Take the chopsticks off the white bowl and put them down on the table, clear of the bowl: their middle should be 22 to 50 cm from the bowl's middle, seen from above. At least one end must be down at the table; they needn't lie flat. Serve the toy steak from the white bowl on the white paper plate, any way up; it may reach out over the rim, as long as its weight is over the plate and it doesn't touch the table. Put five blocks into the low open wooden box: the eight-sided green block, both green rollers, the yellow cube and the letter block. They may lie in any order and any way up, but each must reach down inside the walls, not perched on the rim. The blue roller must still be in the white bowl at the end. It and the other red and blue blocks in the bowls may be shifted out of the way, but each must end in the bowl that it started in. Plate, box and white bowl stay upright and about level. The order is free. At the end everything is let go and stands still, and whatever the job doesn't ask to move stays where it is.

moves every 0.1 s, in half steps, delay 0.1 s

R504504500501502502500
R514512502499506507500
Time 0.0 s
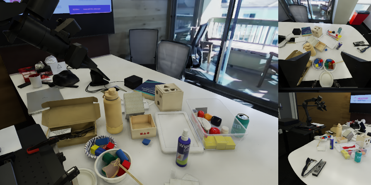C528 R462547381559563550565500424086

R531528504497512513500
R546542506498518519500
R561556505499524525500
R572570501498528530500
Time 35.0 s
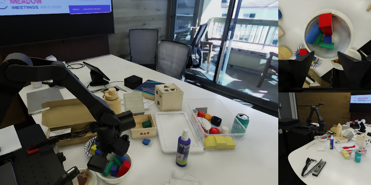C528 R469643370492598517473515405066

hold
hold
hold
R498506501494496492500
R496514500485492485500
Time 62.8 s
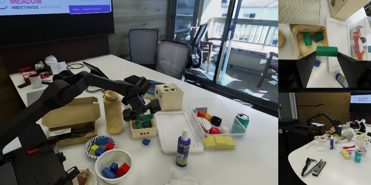C528 R511636429538584538592461497053

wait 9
R498510505
R495520512
R495526516
R494522514498498501500
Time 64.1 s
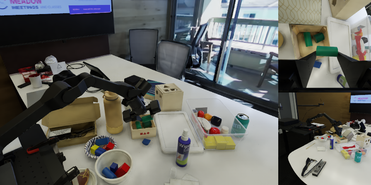C528 R510639430537585538592461497053

R496522513
R497524511
R497526511
R497520506
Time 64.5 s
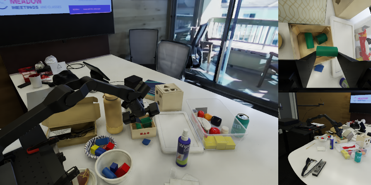C528 R509645432536585538592462498053

R498520505497500499500
R500524504
R499530503
R499520503
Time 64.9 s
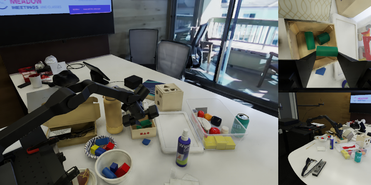C528 R509649433537585536592461498053

R501510502
R499508503
R498504501500498500514
R500500500500498500514
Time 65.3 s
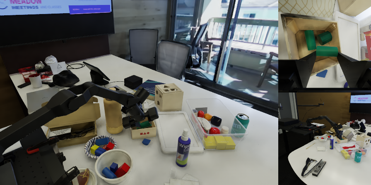C528 R509651433537585537592461498063

R500500500500498500509
hold
hold
hold
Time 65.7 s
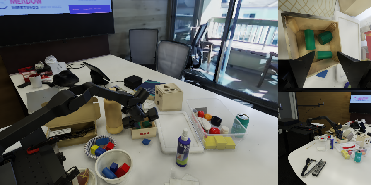C528 R509651433537585537592461498065

hold
R497490499
R496482497
R497476495
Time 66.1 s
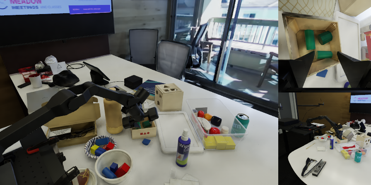C528 R509649433537585537592461499065

R500472491
R500480491
R503482487
R503482480
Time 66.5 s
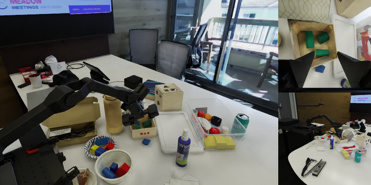C528 R509645431537585537592461499065

R504480478
R505486484
R502492490
R500494491
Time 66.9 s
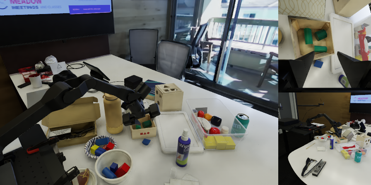C528 R510642428537585537592461498065

R500494491
R502496490
R504496491
R503496492
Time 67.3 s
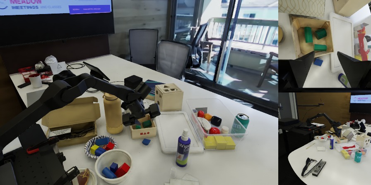C528 R510641426537585537592461499065

R502494495
R502496490
R500496491
R502494490
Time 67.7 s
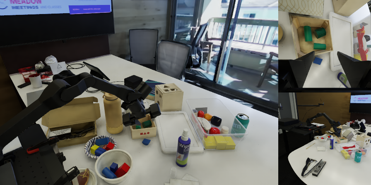C528 R510640424537585537592461499065

R502494495
R503496492
R501494493
R503496492
